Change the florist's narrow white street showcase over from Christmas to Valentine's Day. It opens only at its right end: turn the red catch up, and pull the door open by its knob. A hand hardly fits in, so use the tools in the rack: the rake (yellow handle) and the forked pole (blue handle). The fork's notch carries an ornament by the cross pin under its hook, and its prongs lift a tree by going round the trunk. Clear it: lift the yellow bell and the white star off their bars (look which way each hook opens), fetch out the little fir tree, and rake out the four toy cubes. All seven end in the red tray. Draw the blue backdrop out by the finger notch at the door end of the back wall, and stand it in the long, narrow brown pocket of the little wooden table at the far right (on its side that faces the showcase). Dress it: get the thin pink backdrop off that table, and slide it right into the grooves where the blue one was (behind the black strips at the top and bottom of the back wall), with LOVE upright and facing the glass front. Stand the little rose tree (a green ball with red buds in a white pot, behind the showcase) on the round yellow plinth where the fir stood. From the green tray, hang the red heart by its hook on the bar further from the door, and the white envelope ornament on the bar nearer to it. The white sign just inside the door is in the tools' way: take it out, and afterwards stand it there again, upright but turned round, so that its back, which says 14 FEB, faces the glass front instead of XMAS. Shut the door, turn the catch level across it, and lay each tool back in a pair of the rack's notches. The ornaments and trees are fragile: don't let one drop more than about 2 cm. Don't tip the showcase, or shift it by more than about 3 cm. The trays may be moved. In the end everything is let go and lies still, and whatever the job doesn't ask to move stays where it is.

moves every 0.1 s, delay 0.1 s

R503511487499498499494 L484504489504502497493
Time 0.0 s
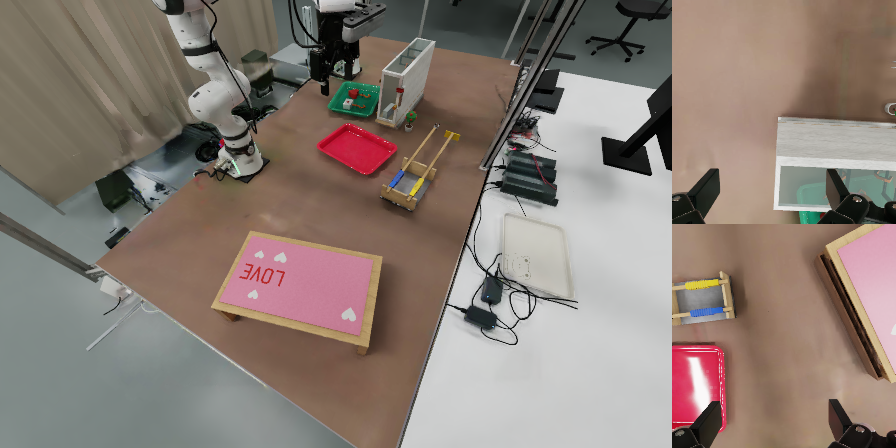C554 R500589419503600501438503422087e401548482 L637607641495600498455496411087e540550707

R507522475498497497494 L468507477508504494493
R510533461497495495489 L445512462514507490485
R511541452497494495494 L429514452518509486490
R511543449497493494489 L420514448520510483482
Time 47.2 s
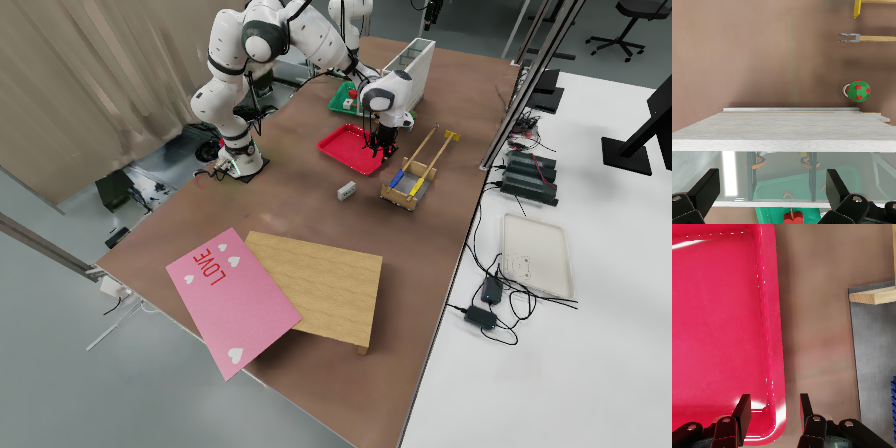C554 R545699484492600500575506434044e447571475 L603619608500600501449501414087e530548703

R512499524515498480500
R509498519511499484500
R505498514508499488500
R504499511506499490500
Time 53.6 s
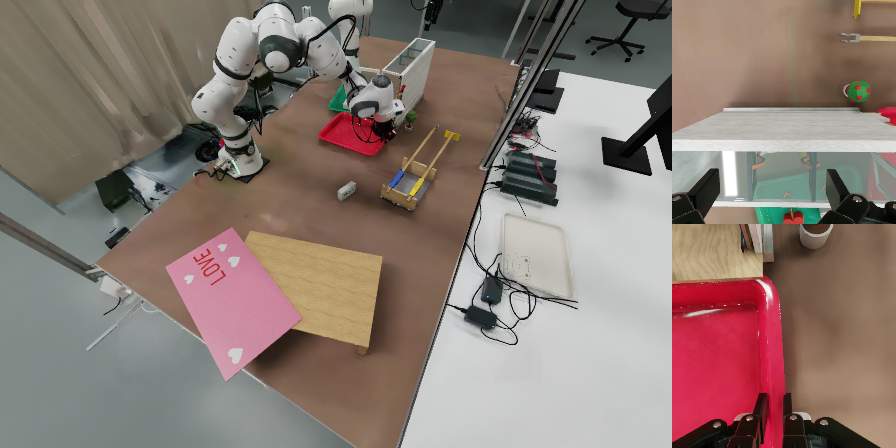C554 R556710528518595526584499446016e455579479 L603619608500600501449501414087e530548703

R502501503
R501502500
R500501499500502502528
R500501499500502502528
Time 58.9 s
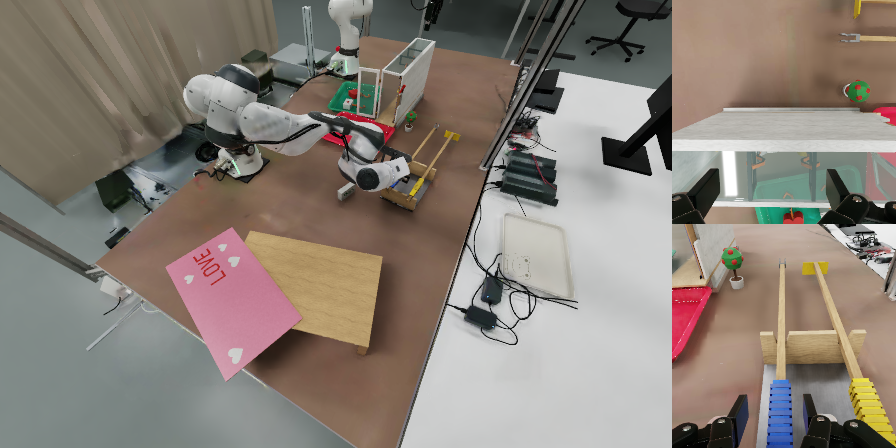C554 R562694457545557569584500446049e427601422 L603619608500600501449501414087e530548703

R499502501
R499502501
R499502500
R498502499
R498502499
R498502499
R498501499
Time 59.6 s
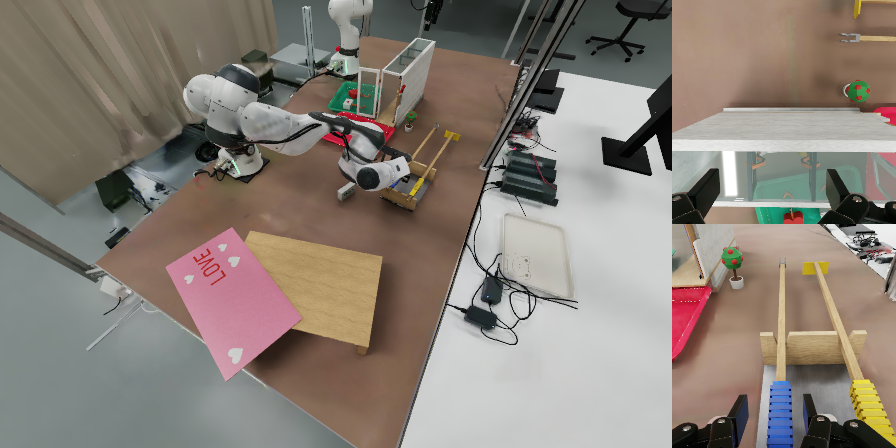C554 R562694458545557569584500446049e427601422 L603619608500600501449501414087e530548703

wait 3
R504507505
R508515510
R512522514
R515525517
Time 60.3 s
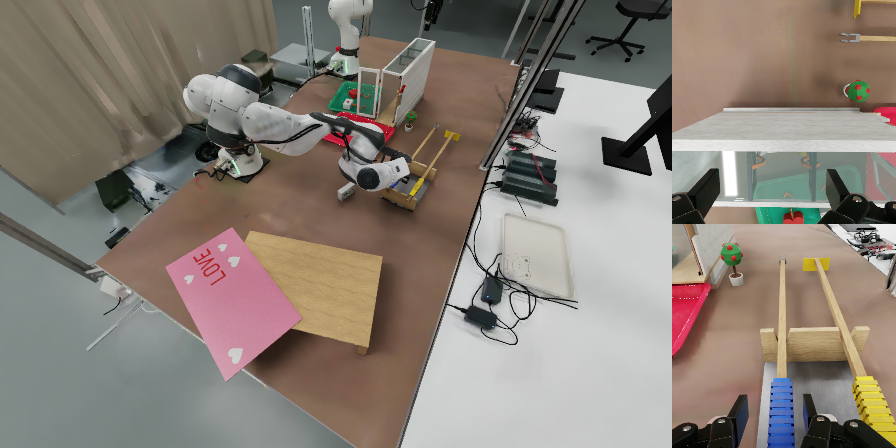C554 R562697459544559568584500446049e429602422 L603619608500600501449501414087e530548703

R516522515
R516519512
R513512505
R510507501
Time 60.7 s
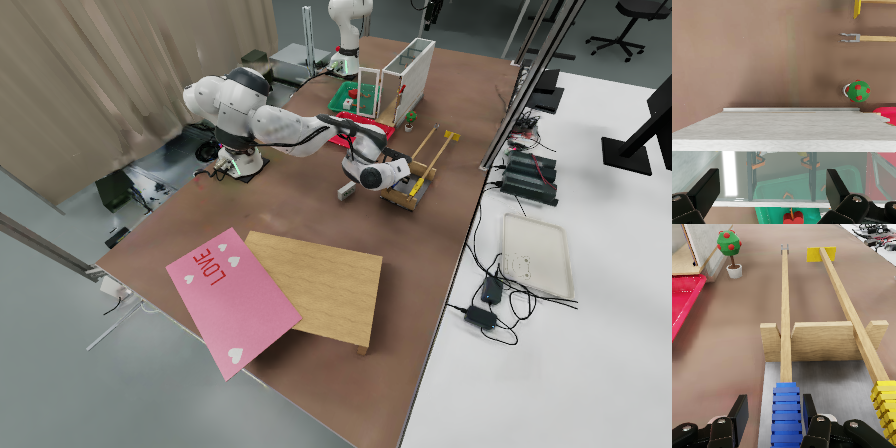C554 R564703464543559568584500446049e433605424 L603619608500600501449501414087e530548703

R508503498
R507501498
R506501498
R506501499
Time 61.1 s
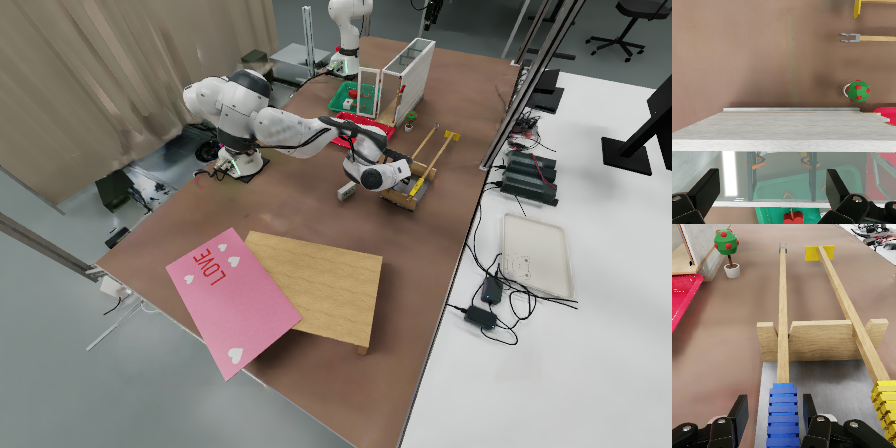C554 R565703464544559568584500446049e433606424 L603619608500600501449501414087e530548703

R505502500502499498460
R504501501502499499460
R502500502501498499460
R501499502501498499463
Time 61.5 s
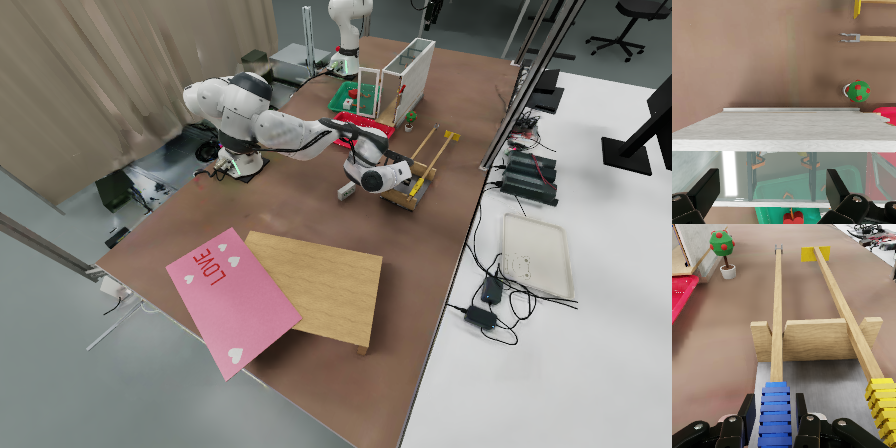C554 R566704464545558568583501445032e434607423 L603619608500600501449501414087e530548703

R499498502500498499473
R499497501500498499476
R499497501500499499476
R499497501500499500476
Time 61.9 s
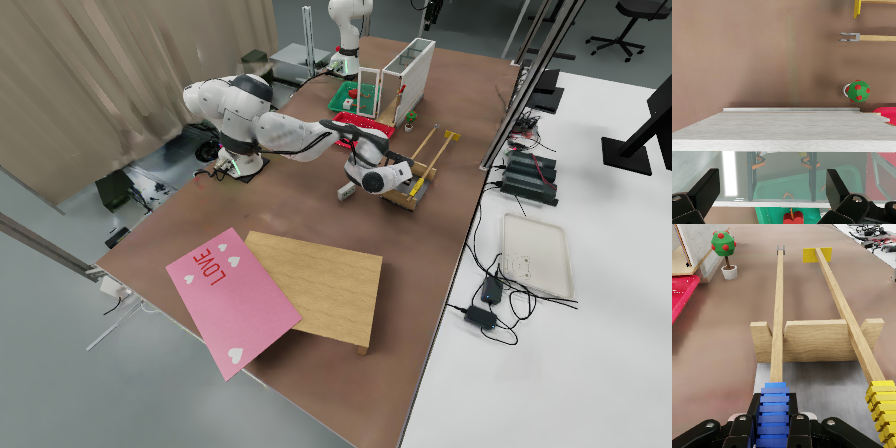C554 R567704464544558569584500446024e434608423 L603619608500600501449501414087e530548703

R499497501
R499497500
R499498500
R499498500
R498484500
R497471500501501501490
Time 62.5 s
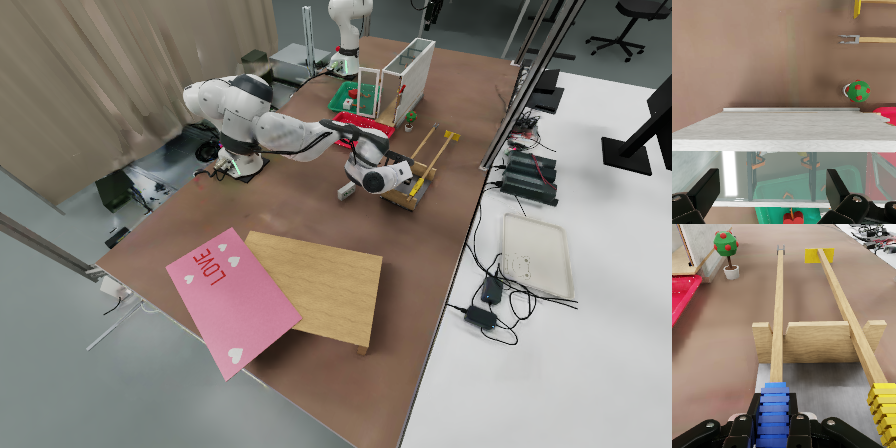C554 R567704464544557569585500447024e434608423 L603619608500600501449501414087e530548703

R494459499
R490452497501502503490
R474455480500501504490
R459460465499501503490
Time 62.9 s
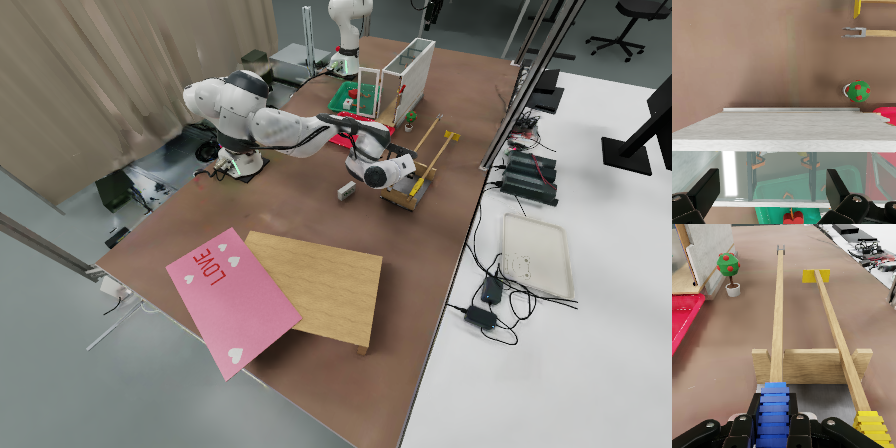C554 R568691464545555571585499447024e430604422 L603619608500600501449501414087e530548703

R440467455498501503490
R426472452498502503490
R413476463499501503490
R406477476499500503490
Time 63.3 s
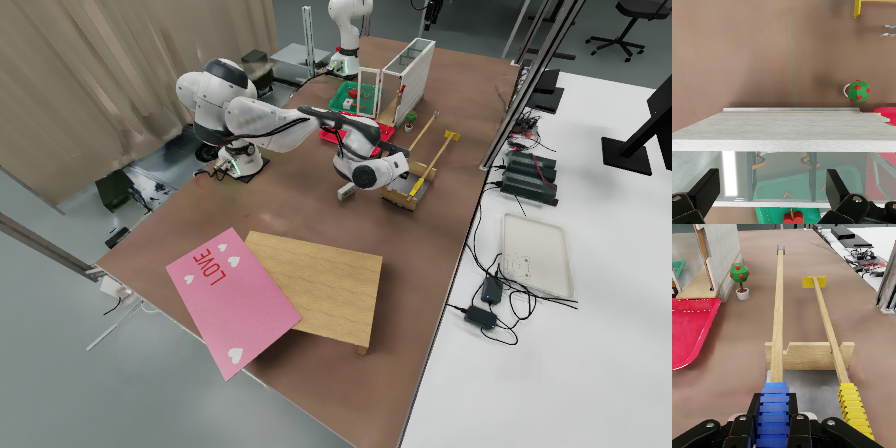C554 R555683450545555570585499447024e418596420 L603619608500600501449501414087e530548703

R402478488498499503490
R401478494498499503490
R400480499497500503490
R400483501497500504490
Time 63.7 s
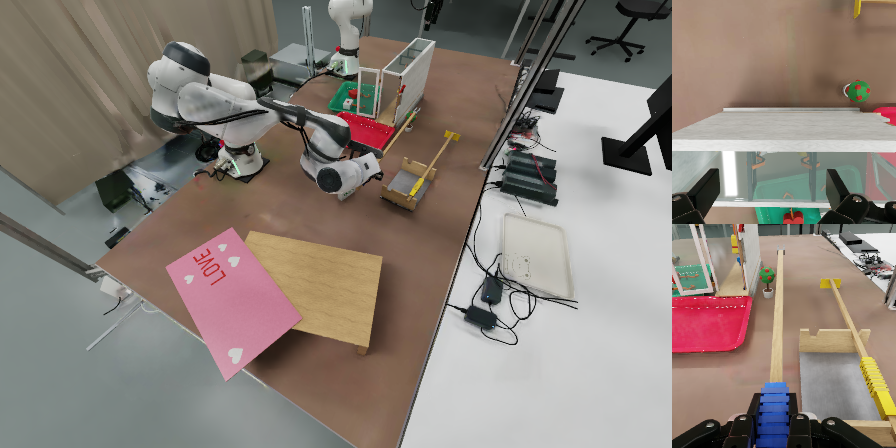C554 R530674442544554572586499448024e396586421 L603619608500600501449501414087e530548703

R400488509497500504490
R401493516497500504490
R425500532498500504490
R450506545498501504490
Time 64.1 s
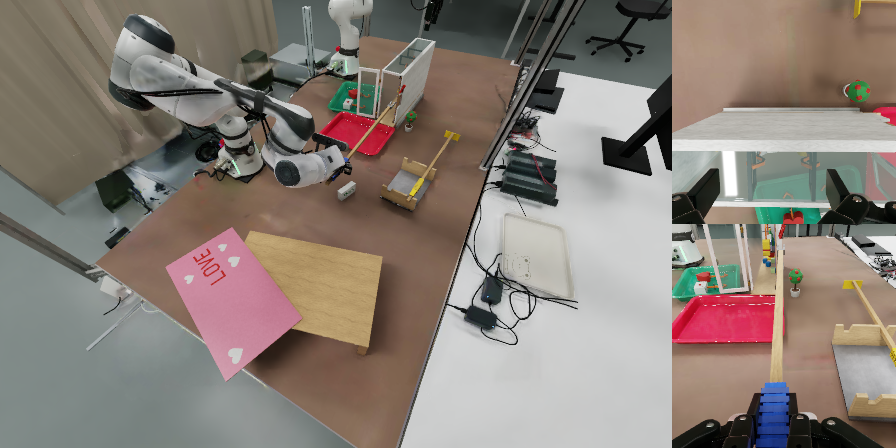C554 R500667443543555572587498450024e374575431 L603619608500600501449501414087e530548703

R479511548498501504490
R500513543498501503490
R509514530497502503490
R511512520497503502490
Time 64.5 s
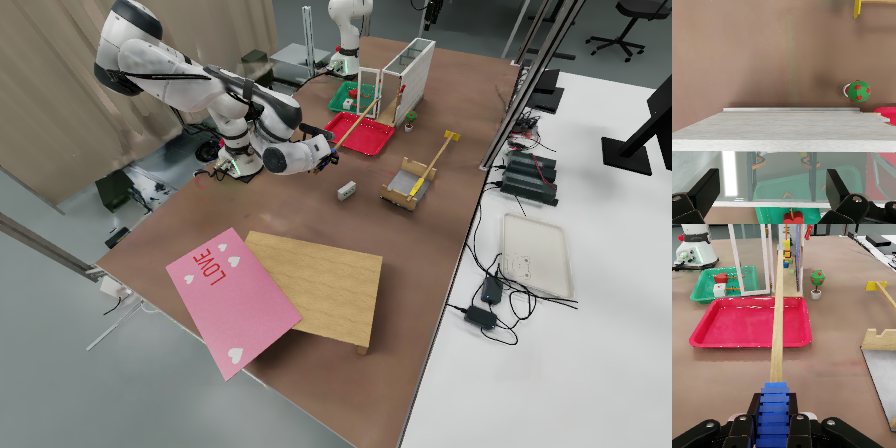C554 R495667456540555573588499452024e368571437 L603619608500600501449501414087e530548703

R509510512498504502490
R508508507498504502490
R506508503499504502490
R505507501499504502490
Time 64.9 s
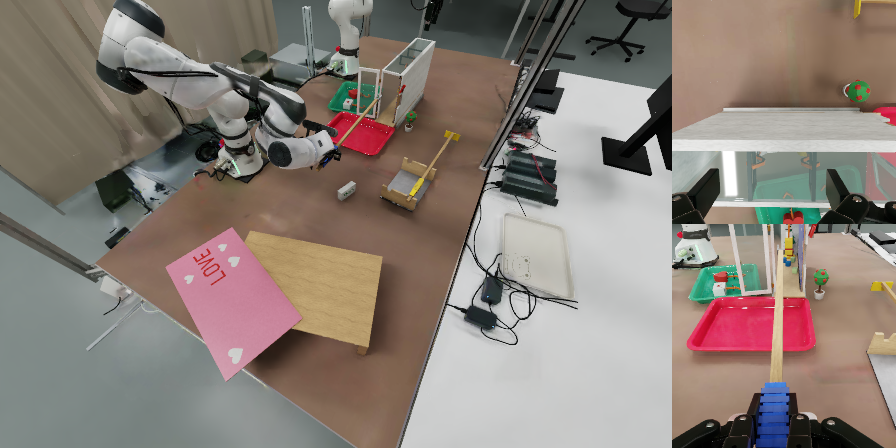C554 R496668460540556573588499452024e370570437 L603619608500600501449501414087e530548703

R504507500499504502490
R504507499499504502490
R504507499499504502490
R504507499499504502490
R503507499498503502490
